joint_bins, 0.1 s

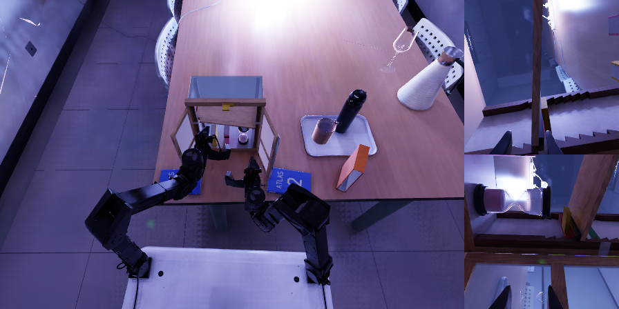R joints 48 112 33 82 47 -92, 372 -84 112, 100 2 -1, 1 0 100, 24. L joints -37 96 52 44 -27 102, 438 84 215, 99 -15 -4, -1 19 -98, 23. Camera -100 -38 962, 51 3 -86, 3 -100 -2

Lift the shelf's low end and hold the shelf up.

128 128 128 128 128 128 69 128 130 128 130 129 128 70
